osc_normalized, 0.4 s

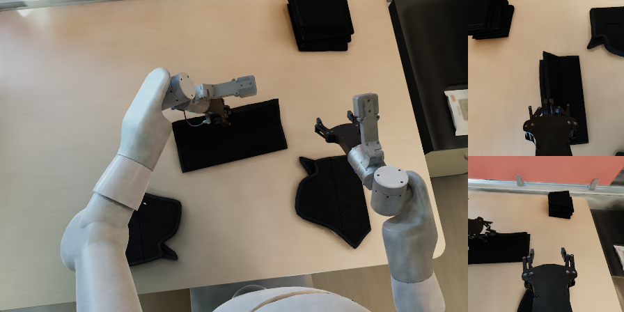R 461 -220 191, 80 10 -58, 14 -99 2, 71. L 552 41 95, 16 -45 -88, -98 -13 -12, 8. Camera 170 56 1032, 26 -3 -97, -10 -100 0

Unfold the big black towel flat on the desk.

[0.000, 0.000, 0.000, 0.000, 0.000, 0.000, -1.00, -0.411, -0.050, 0.363, 0.005, 0.041, 0.001, 1.00]
